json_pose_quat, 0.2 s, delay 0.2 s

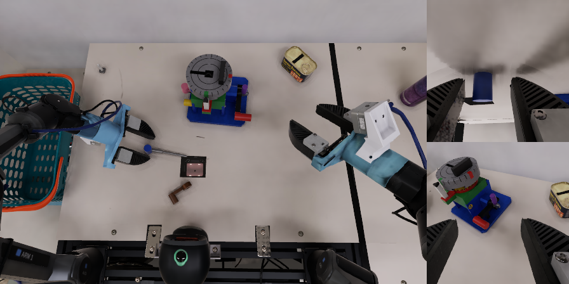R 308 -218 195, 70 55 -44, 53 -83 -19, 69. L 293 163 22, -8 -62 -78, 99 -15 1, 48. Camera 109 -27 685, 29 1 -96, 1 -100 -1
{"right": {"position": [0.308, -0.218, 0.195], "rotation": [0.223, -0.828, -0.192, -0.478], "gripper": 0.069}, "left": {"position": [0.293, 0.163, 0.022], "rotation": [0.220, 0.718, 0.613, -0.245], "gripper": 0.048}}

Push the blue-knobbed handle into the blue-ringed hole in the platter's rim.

{"right": {"position": [0.308, -0.219, 0.194], "rotation": [0.223, -0.828, -0.192, -0.477]}, "left": {"position": [0.289, 0.162, 0.018], "rotation": [0.215, 0.716, 0.615, -0.251], "gripper": 0.049}}
